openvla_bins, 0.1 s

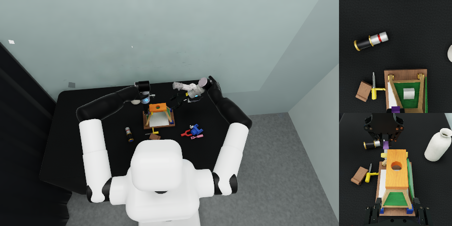R 20 -60 1249, -75 40 53, -11 -86 49, 60. L -148 -6 1241, -4 51 86, -13 -86 50, 15. Camera 1238, 0 -50 -87

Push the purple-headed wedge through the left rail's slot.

128 128 128 128 128 128 211 130 128 129 128 128 128 0
